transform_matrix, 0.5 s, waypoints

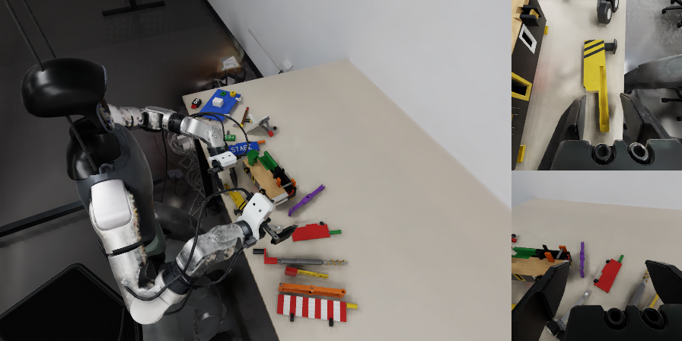R 331 -214 161, 93 21 -29, 22 -97 1, 82. L 273 8 21, 2 -70 -72, -99 -9 7, 36. Camera 117 -545 792, 26 58 -77, 92 -40 0
right matrix: 0.280 0.224 0.933 0.331 0.073 -0.974 0.212 -0.214 0.957 0.009 -0.289 0.161; gripper: 0.082
left matrix: 0.112 -0.994 0.015 0.273 -0.713 -0.091 -0.695 0.008 0.692 0.067 -0.718 0.021; gripper: 0.036

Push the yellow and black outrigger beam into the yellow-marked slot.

right matrix: 0.280 0.225 0.933 0.331 0.073 -0.974 0.213 -0.214 0.957 0.009 -0.290 0.161
left matrix: 0.120 -0.993 0.015 0.273 -0.713 -0.097 -0.694 0.008 0.690 0.072 -0.720 0.016; gripper: 0.035
